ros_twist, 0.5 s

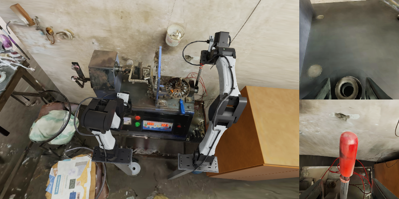R 521 -244 570, 62 0 -78, 0 -100 0, 54. L 333 200 352, 87 -9 -49, -10 -100 0, 39. Camera -150 33 1266, 48 2 -88, 8 -100 2

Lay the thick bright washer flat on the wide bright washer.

right_twist: {linear: {x: 0.000, y: 0.000, z: 0.000}, angular: {x: 0.00, y: 0.00, z: 0.00}}
right_gripper: {position: 0.055}
left_twist: {linear: {x: -0.025, y: -0.010, z: 0.062}, angular: {x: -0.01, y: -0.12, z: -0.02}}
left_gripper: {position: 0.040}
